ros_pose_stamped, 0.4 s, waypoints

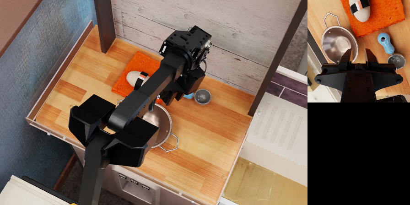R 344 9 69, -29 16 -94, 86 -39 -33, 24. Camera -14 -139 861, 38 20 -91, 46 -89 0
pose: {position: {x: 0.3438, y: 0.0085, z: 0.0691}, orientation: {x: -0.830, y: -0.531, z: 0.083, w: 0.148}}
gripper: {position: 0.0235}

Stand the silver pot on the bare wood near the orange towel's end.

pose: {position: {x: 0.3359, y: -0.0001, z: 0.0594}, orientation: {x: -0.848, y: -0.491, z: 0.098, w: 0.175}}
gripper: {position: 0.0229}
